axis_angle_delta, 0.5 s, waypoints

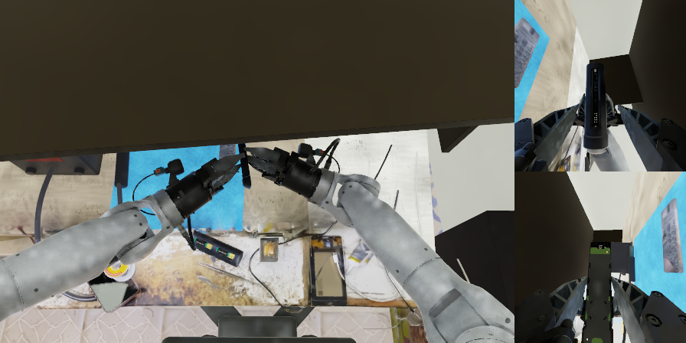R 419 23 132, 36 92 15, 5 14 -99, 34. L 393 37 138, 60 -80 -8, -6 -14 99, 61. Camera 93 2 837, 38 0 -93, 0 -100 0

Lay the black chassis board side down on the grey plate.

right position: 0.1 0.1 0.2; rotation: 0.91 -0.10 0.41 0.2; gripper: 0.0
left position: -0.3 -0.1 -0.3; rotation: 0.78 0.61 -0.14 0.4; gripper: 5.8
